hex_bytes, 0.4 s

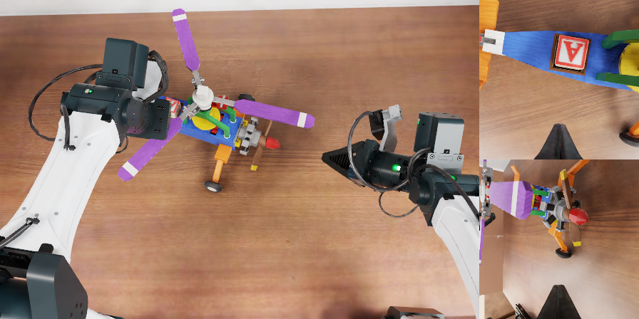R 153 731 282, -77 49 40, 54 84 1, 0. L -167 735 359, 5 92 38, 99 1 -15, 0. Camera 904, -1 93 36, 100 1 0

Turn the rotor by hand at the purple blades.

800800800800800800FFF6F894B77979D8148CDFFF
